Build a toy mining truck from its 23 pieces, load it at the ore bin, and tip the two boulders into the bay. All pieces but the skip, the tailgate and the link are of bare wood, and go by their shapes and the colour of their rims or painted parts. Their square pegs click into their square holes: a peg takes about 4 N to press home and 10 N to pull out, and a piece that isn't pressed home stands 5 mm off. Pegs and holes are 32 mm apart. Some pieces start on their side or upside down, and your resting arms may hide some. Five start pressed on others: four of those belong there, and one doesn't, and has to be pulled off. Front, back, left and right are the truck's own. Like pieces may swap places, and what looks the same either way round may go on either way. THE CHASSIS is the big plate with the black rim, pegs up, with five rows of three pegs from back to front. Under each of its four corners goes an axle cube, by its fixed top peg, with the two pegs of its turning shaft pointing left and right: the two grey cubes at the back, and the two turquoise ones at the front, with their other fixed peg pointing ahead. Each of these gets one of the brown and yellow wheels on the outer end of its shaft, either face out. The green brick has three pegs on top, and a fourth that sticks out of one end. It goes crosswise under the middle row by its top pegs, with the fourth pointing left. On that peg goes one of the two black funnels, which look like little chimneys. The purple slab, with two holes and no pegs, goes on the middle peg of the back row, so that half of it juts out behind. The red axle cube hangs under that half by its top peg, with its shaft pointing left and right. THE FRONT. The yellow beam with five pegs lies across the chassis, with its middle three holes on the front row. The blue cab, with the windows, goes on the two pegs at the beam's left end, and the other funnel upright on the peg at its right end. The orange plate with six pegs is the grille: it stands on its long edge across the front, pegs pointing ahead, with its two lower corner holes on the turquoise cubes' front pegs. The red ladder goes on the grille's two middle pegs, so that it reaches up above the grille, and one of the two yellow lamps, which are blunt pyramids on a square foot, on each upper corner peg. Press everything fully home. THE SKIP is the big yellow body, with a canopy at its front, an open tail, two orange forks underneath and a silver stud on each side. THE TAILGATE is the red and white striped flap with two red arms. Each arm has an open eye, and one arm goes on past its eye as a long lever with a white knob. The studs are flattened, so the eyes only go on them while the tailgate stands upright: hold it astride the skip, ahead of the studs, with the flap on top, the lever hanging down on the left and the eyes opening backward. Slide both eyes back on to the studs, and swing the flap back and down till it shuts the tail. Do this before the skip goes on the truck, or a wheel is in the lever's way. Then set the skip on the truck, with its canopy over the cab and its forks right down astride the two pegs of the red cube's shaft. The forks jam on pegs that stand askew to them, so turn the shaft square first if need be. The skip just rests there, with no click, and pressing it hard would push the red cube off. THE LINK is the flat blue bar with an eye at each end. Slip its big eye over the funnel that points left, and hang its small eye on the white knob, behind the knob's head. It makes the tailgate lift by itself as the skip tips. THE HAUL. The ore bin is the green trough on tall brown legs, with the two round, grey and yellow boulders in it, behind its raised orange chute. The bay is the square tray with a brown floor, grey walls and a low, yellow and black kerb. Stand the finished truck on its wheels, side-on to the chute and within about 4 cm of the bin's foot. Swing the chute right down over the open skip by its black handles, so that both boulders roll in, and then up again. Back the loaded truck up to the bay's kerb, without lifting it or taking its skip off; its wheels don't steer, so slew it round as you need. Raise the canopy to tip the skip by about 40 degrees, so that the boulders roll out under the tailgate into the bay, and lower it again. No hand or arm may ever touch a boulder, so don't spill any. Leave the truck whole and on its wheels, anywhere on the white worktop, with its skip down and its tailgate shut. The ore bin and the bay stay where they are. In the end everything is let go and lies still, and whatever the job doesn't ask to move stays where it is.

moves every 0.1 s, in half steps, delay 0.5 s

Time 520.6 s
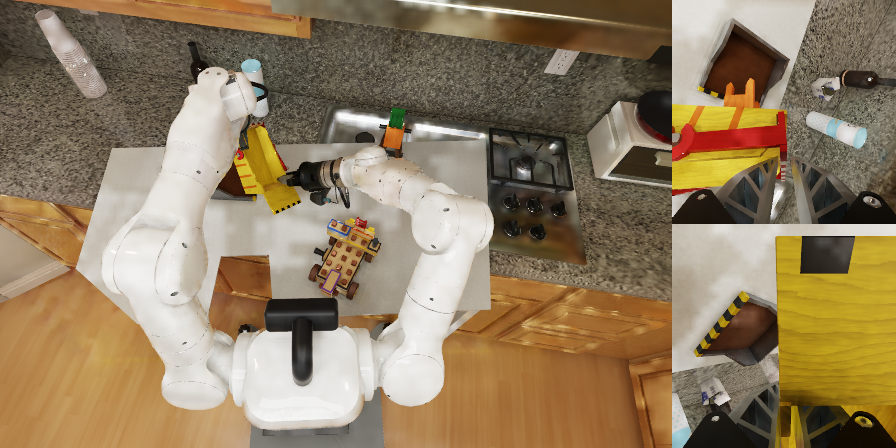C561 R461721410416549524449446433005e551643331 L439681421483580557464441573010e438626302

L504484488
L505486489
L504486491
L503486490
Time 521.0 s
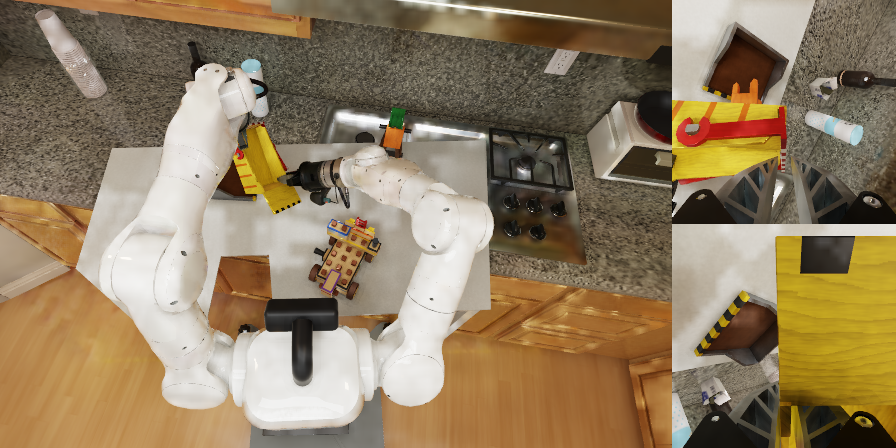C561 R461721410416549524449446433005e551643331 L440677418484580557464441572010e438625300

L502490492
L502494496
hold
hold
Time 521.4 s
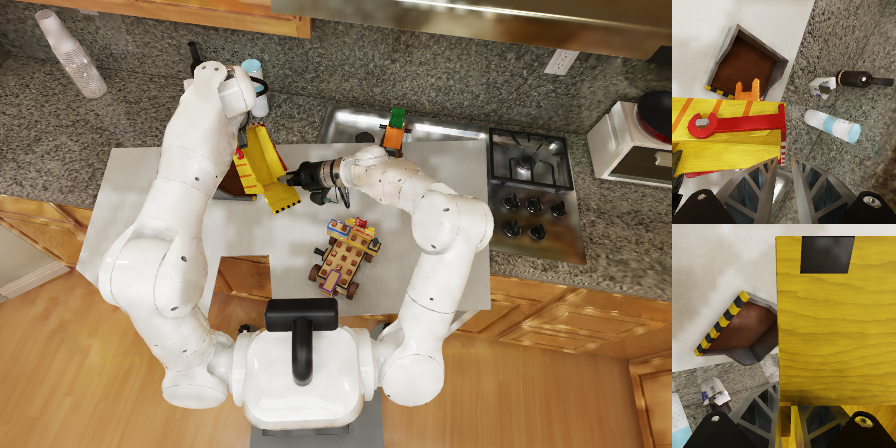C561 R461721410416549524449446433005e551643331 L440674416484580557464441572010e439625298

hold
hold
R493492492513490497496
R486484484526478493496
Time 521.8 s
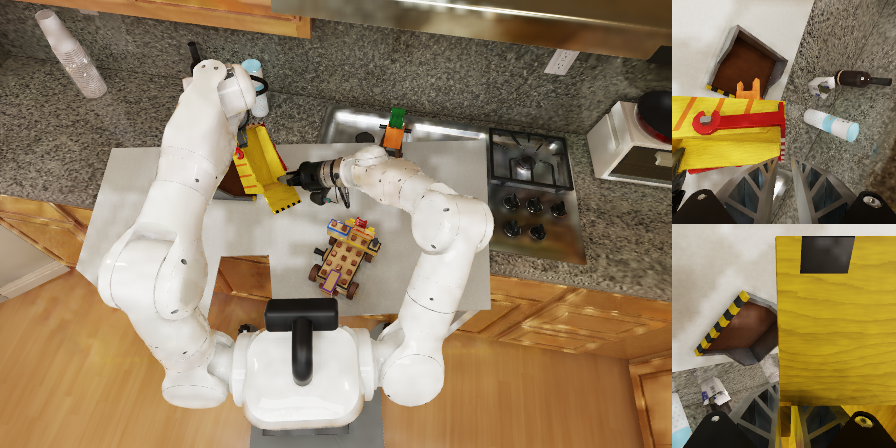C561 R461721410416549524449446433005e551643331 L441673415484580558464441572010e439625297

R483478476529472492496
R483476476529472492496
R486480473529472492496
R488484470527472491496
R491488469524472492496
R490490466524470492496
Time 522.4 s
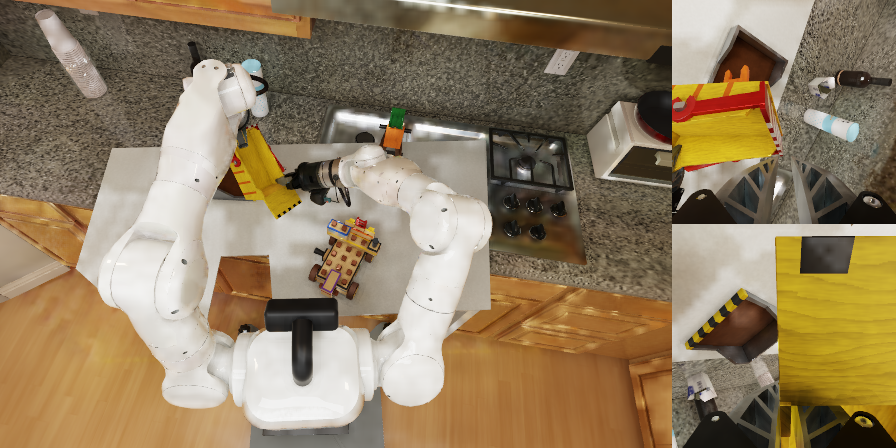C561 R459720408416549521455455423005e550643331 L441673415483580557464441572010e439625297

R495494464525470490496
R498494463523470489496
R502498461521468488496
R503502462521468488496
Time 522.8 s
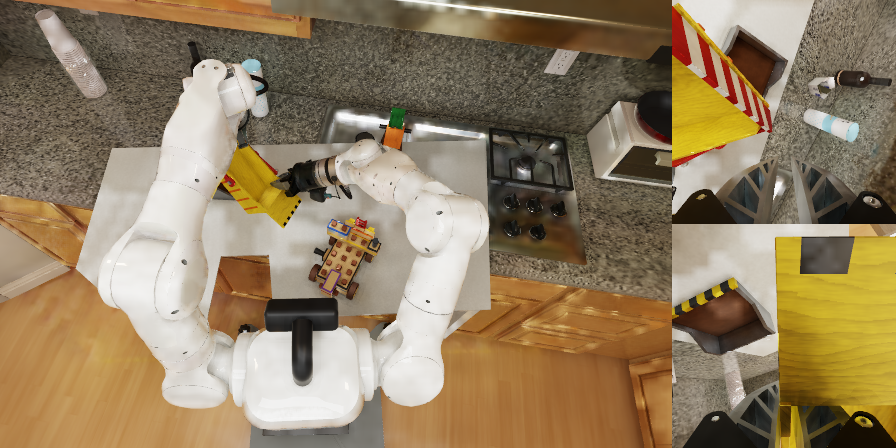C561 R457716402415551513470474408005e548641329 L441672415483580557464441572010e439625297

R510506462521468488496
R512506461520468487496
R519510462518468486496 L487508480495496491500
R520510463519468485496e478488487 L477516462489492481500
